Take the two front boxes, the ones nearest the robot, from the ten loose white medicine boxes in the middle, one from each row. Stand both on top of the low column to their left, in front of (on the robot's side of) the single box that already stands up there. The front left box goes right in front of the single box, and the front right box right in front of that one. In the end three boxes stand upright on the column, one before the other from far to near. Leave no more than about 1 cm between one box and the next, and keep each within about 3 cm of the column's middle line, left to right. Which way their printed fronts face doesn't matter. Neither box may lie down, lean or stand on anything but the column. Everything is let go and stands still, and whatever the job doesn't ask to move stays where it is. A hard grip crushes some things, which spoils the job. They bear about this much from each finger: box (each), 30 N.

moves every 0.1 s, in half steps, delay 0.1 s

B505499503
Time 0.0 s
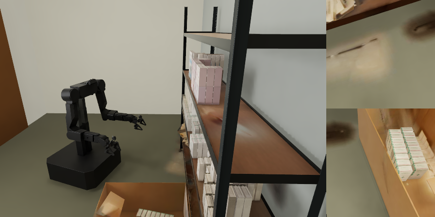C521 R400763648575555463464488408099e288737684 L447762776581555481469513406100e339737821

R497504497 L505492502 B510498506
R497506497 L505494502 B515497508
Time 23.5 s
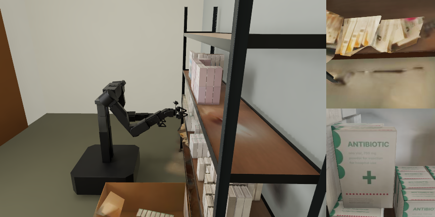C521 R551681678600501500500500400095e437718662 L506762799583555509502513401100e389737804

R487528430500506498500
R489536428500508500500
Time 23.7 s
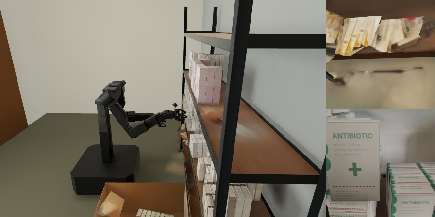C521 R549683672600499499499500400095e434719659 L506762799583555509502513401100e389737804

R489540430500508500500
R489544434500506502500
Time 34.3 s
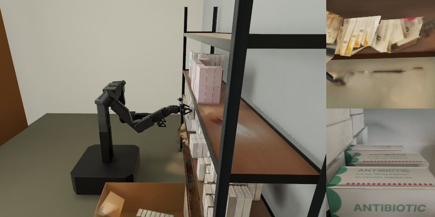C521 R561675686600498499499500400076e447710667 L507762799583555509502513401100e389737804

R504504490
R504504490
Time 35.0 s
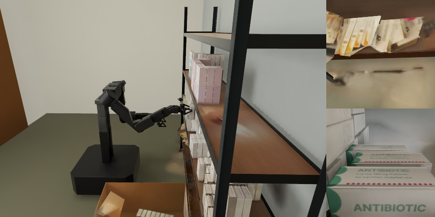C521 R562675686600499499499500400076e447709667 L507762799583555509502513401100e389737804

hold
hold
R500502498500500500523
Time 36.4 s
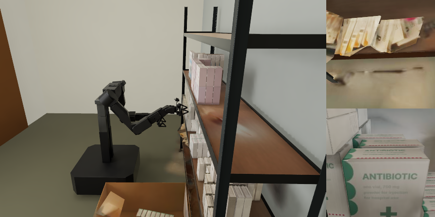C521 R554676687600502500500502400097e442714666 L507762799583555509502513401100e389737804

R464482499496500494500
R468488497
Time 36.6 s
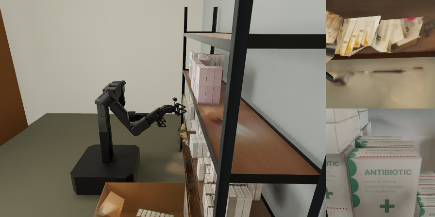C521 R549675686600500500500502400097e439717665 L507762799583555509502513401100e389737804

R468494501
R474494498
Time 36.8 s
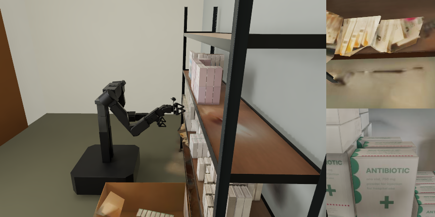C521 R546674686600500500500501400097e438718665 L507762799583555509502513401100e389737804

R478492498
R478492498
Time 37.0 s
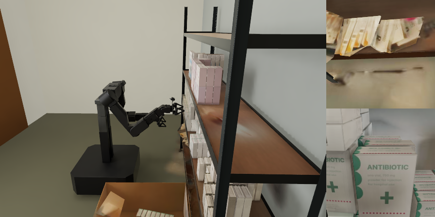C521 R544674686600500500500501400097e437719665 L507762799583555509502513401100e389737804

R478494498
R478496498
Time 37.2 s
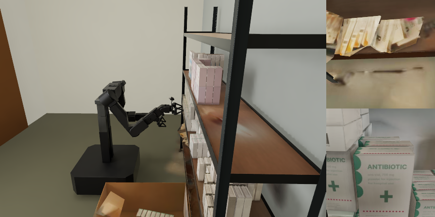C521 R543673686600500500500501400097e436719665 L507762799583555509502513401100e389737804

R482496498
R488496498
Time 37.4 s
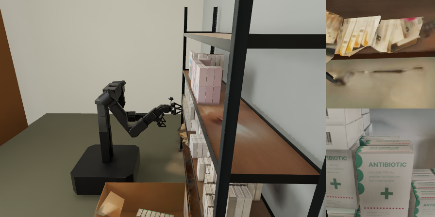C521 R541673686600500500500501400097e435720665 L507762799583555509502513401100e389737804

R494496498
R494498498
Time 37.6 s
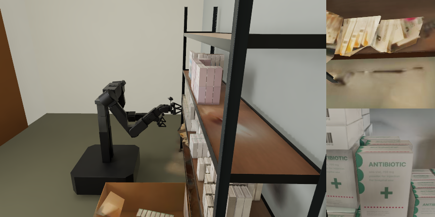C521 R541673686600500500500501400097e435720664 L507762799583555509502513401100e389737804

R494498498
R496500498
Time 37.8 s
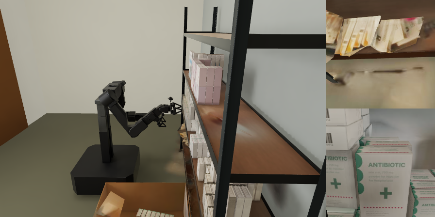C521 R540673686600499500500501400097e435720664 L507762799583555509502513401100e389737804

hold
hold
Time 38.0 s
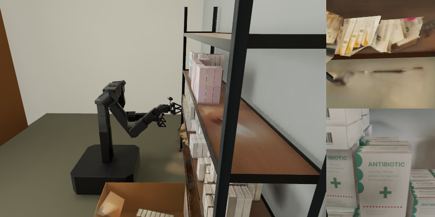C521 R540673686600499500500500400097e434720664 L507762799583555509502513401100e389737804

hold
hold
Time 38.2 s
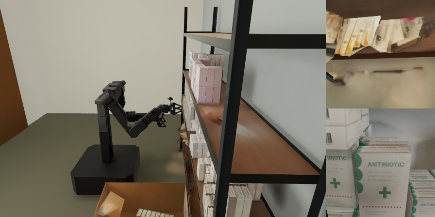C521 R540673686600499500500500400097e434720664 L507762799583555509502513401100e389737804

hold
hold
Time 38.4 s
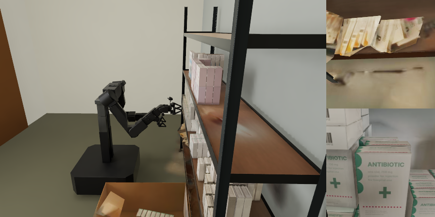C521 R540673686600499500500500400097e434720664 L507762799583555509502513401100e389737804

hold
hold
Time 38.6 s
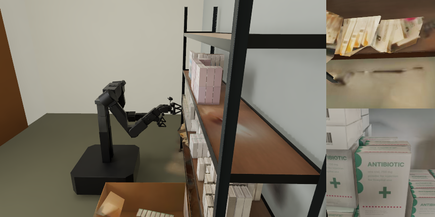C521 R540673686600499500500500400097e434720664 L507762799583555509502513401100e389737804

hold
hold
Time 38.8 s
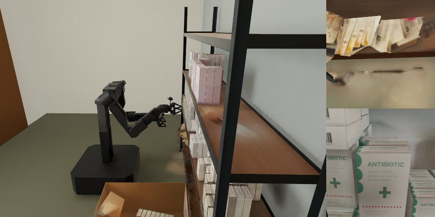C521 R540673686600499500500500400097e434720664 L507762799583555509502513401100e389737804

hold
hold
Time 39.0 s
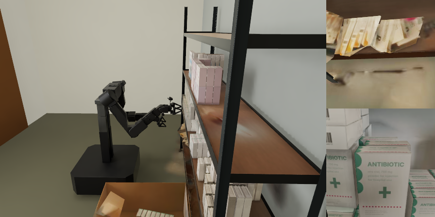C521 R540673686600499500500500400097e434720664 L507762799583555509502513401100e389737804

done
